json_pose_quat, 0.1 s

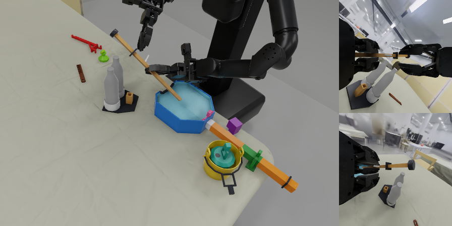R 406 -37 280, 62 53 -57, -14 -64 -75, 34. L 429 43 224, 90 -41 15, -17 -65 -75, 14. Camera 989 687 865, -52 -46 -72, -75 65 13
{"right": {"position": [0.406, -0.037, 0.280], "rotation": [0.372, -0.865, 0.200, -0.273], "gripper": 0.034}, "left": {"position": [0.429, 0.043, 0.224], "rotation": [0.162, -0.523, 0.389, -0.741], "gripper": 0.014}}

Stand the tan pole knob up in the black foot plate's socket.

{"right": {"position": [0.406, -0.037, 0.281], "rotation": [0.373, -0.864, 0.200, -0.272]}, "left": {"position": [0.423, 0.036, 0.220], "rotation": [0.163, -0.515, 0.390, -0.746], "gripper": 0.000}}
